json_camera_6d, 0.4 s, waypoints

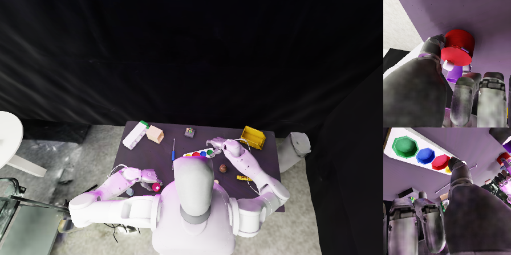R 129 156 1337, -29 53 79, 22 84 -49, 70, tips -53 -56 200, -52 -141 201, -25 -78 97, -4 -80 91, 14 -85 82. L -241 395 1308, 15 67 73, 85 -47 26, 52, tips -47 73 195, -48 138 196, -22 83 95, -3 85 90, 15 90 78. Camera 1357, -1 -50 -87
{"right": {"position": [0.129, 0.156, 1.337], "rotation": [0.932, -0.034, 0.360, 0.219, 0.845, -0.488], "gripper": 0.070, "thumb": [-0.053, -0.056, 0.200], "index": [-0.052, -0.141, 0.201], "middle": [-0.025, -0.078, 0.097], "ring": [-0.004, -0.080, 0.091], "little": [0.014, -0.085, 0.082]}, "left": {"position": [-0.241, 0.395, 1.308], "rotation": [-0.512, -0.576, 0.638, 0.846, -0.465, 0.259], "gripper": 0.052, "thumb": [-0.047, 0.073, 0.195], "index": [-0.048, 0.138, 0.196], "middle": [-0.022, 0.083, 0.095], "ring": [-0.003, 0.085, 0.090], "little": [0.015, 0.090, 0.078]}}

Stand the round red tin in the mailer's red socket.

{"right": {"position": [0.129, 0.156, 1.337], "rotation": [0.932, -0.035, 0.360, 0.220, 0.844, -0.489], "gripper": 0.074, "thumb": [-0.053, -0.057, 0.200], "index": [-0.052, -0.141, 0.201], "middle": [-0.025, -0.078, 0.097], "ring": [-0.004, -0.080, 0.091], "little": [0.014, -0.085, 0.082]}, "left": {"position": [-0.241, 0.384, 1.289], "rotation": [-0.512, -0.576, 0.638, 0.846, -0.465, 0.259], "gripper": 0.036, "thumb": [-0.047, 0.073, 0.195], "index": [-0.048, 0.138, 0.196], "middle": [-0.022, 0.083, 0.095], "ring": [-0.003, 0.085, 0.090], "little": [0.015, 0.090, 0.078]}}
